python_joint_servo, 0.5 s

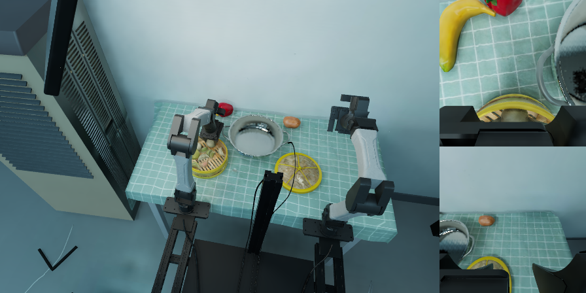R joints 0 73 76 -43 1 0, 342 -297 266, 76 -1 -66, -1 -100 0, 74. L joints -6 100 65 -34 2 4, 345 258 58, 34 -7 -94, -17 -98 1, 43. Camera -490 57 1155, 59 11 -80, 17 -99 -1
right.servo_j([0.005, 1.277, 1.322, -0.756, 0.010, 0.008])
right.gripper.move(0.074)
left.servo_j([-0.109, 1.754, 1.139, -0.596, 0.028, 0.061])
left.gripper.move(0.043)

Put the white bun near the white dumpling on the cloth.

left.servo_j([-0.087, 1.691, 1.318, -0.844, 0.033, 0.079])
left.gripper.move(0.036)
